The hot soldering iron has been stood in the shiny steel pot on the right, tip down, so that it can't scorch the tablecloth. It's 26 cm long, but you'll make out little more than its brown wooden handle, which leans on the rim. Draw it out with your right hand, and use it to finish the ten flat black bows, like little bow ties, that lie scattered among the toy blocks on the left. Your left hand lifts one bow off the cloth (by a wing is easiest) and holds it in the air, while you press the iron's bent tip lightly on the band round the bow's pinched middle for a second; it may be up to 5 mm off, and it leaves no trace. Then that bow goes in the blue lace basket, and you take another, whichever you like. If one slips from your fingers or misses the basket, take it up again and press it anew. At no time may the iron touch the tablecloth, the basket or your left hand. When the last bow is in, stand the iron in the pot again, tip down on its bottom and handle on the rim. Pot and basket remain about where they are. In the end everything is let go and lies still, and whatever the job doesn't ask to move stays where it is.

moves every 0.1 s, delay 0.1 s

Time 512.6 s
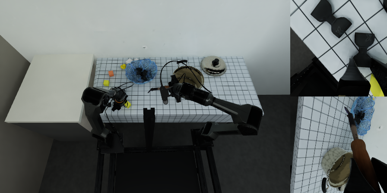C563 R534683358481581556476441577029 L451750359484598512561501579033

L500500500500500500467
hold
L500490500500502500490
L500480501500504499490
L502473502500511498490
L504470504500517496490
L506471507500522495490
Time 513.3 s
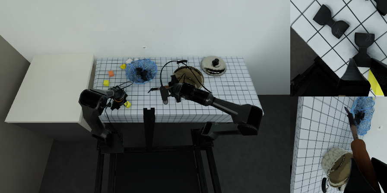C563 R534683358481581556476441577029 L451745359486598512567501575033

L508472508501524495490
L511474511501525494490
L513476512501526494490
L515478515501526494490
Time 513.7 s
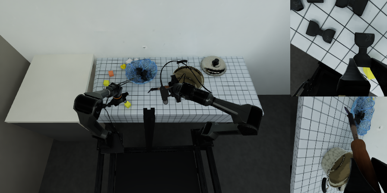C563 R534683358481581556476441577029 L454737362496599513585496552033

L517480516501526494490
L519482518501526494490
L520483519501525494490
L520486519500525494490
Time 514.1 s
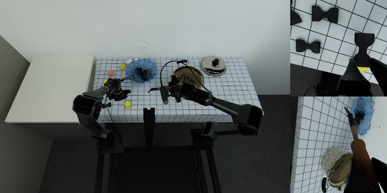C563 R534683358481581556476441577029 L459732366505599514595491529033

L520487518500525495490
L521487518500526495490
L521487518500526494490
R494498510500499500490 L521487518500526494490
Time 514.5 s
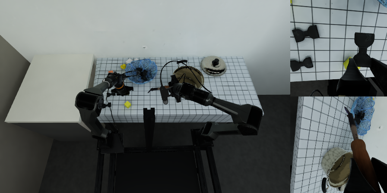C563 R534683358481581556476441577029 L465728373516598509599484498033

R489497519500498500490 L521487518500525494490
R482496530500496501490 L518488515500521495490
R478497535500496501490 L514490512500518496490
R477498535499496501490 L511491509500514496490
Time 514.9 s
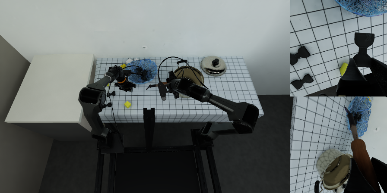C563 R530681366479580556473440575029 L471726379523597504594479475033

R475499534499496501490 L509493507500511497490
R476500531499496502490 L508494506500508497490
R477500528499496502490 L506494505500506498490
R485501517499497502490 L505495503500504499490
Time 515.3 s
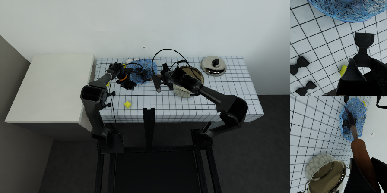C563 R522681377477580555470440574029 L473725381526597501591476465033

R485504511 L503496502
R485507507 L502496501
R484508506 L502497501
R484507505 L503496501
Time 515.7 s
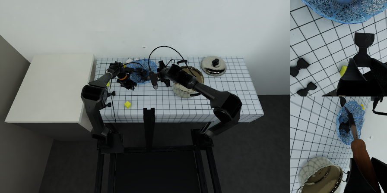C563 R519682380476580555469440574029 L473724381526597500590476464033

R486505504 L502497501
R488504503 L502498500
R489504502
R489504501
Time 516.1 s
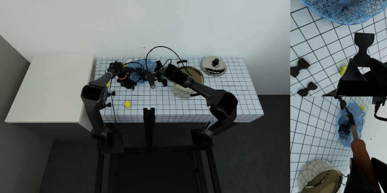C563 R516684381476581554469441574029 L473724381526597500590476464033

R488505501
R490504501
R493502500
R496501500
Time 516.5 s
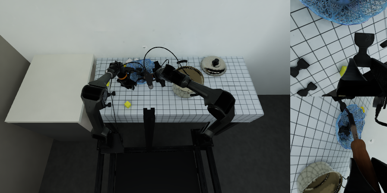C563 R513685382476581554469441574029 L473724381526597500590476464033

R497500500
R497500500
R497500500
R497500500
R498500500
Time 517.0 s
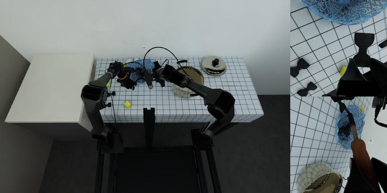C563 R513685382475580554470440574029 L473724381526597500590476464033

hold
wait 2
R496506497
R493511495
R492513495
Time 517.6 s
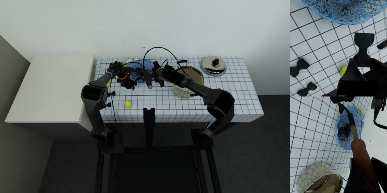C563 R511686381474580555471440574029 L473724381526597500590476464033

R496515495
R499514496
R501513497
R501509498
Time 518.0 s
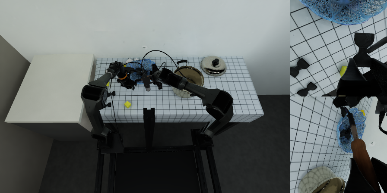C563 R510689380474580554471440574029 L473724381526597500590476464033

R502509498
R503510498
R503512497
R503509498
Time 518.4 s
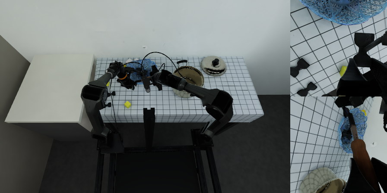C563 R510691380474580555471440574029 L473724381526597500590476464033

R503506498
R504505498
R504505498
R504505498
R504505498
R504505498
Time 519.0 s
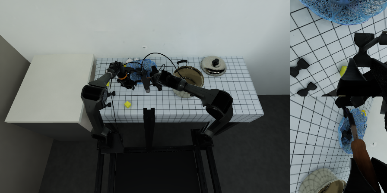C563 R509692380474579555472439574029 L473724381526597500590476464033

R504504498
R504504498
R503504498
R503503499
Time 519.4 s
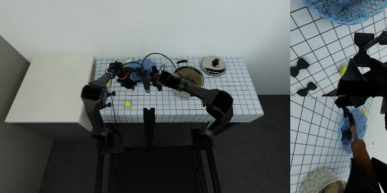C563 R509692380473579555472439574029 L473724381526597500590476464033

R503503499
R503503499
R503502499
R502502500
R502502500
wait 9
R504492501
R507484503
R519479498
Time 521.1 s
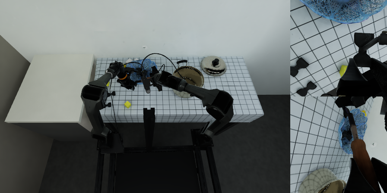C563 R510692379474579555470439573029 L474724380526597499590475464033

R531475494499502501490 L498500502
R530477493500503502490 L497500502
R527480487501505504490 L498500502
R522479482503506508490 L498500502
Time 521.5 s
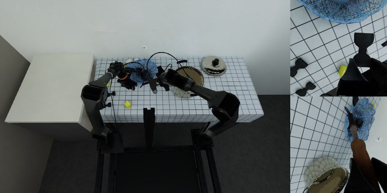C563 R522690376482584551464445576029 L474724380527596499590475464033

R518479482503506509490 L499501501
R519480482504507509490 L501502512503503501490
R518480481504507508490 L504503523505505503490
R512481486504506508490 L506504535508508505490
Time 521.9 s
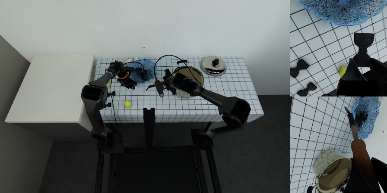C563 R531688369484584552468446578029 L474723383526596502590476463033

R505482491504505509490 L507507540508509506490
R500483496504504509490 L510508540508511506490
R496484499504503509490 L511508540508512506490
R493484502504502509490 L511508540509512506490
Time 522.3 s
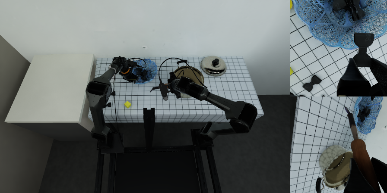C563 R536688365486584553470446578029 L475724397521597510587486453033

R491484503504502509490 L511509541509512507490
R491484504504502509490 L509508526506508505490
R491484504504502509490 L509511526506509505490
R491484504504502509490 L510513530507510506490
